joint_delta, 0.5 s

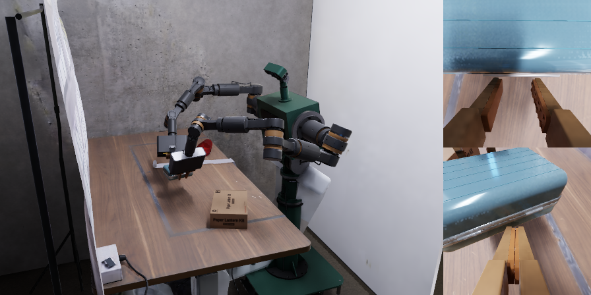R joints 14 89 141 51 -4 31 -77, 602 49 113, 20 74 -64, 97 -24 2, 0. L joints -35 74 26 -67 -139 61 44, 584 155 102, 7 -48 -87, -99 -16 1, 24. Camera 963 1675 803, -32 -88 -34, -94 34 0

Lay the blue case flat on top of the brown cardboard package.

R543615452533530382620501 L467335495348530524549499
